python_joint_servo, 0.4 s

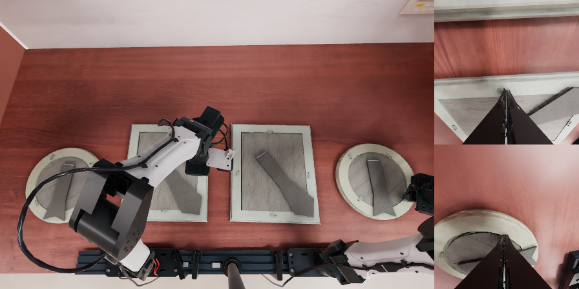R joints -58 104 65 -52 -1 49, 168 -509 36, -1 3 -100, -96 28 1, 0. L joints -29 105 66 -52 0 66, 275 95 34, -1 0 -100, -100 9 1, 0. Camera 64 34 795, 34 1 -94, 0 -100 -2
right.servo_j([-1.011, 1.815, 1.139, -0.913, -0.014, 0.854])
right.gripper.move(0.000)
left.servo_j([-0.512, 1.837, 1.148, -0.903, -0.005, 1.154])
left.gripper.move(0.000)

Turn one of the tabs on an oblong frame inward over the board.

right.servo_j([-1.009, 1.812, 1.111, -0.890, -0.001, -0.019])
left.servo_j([-0.501, 1.874, 1.128, -0.890, 0.005, 0.299])
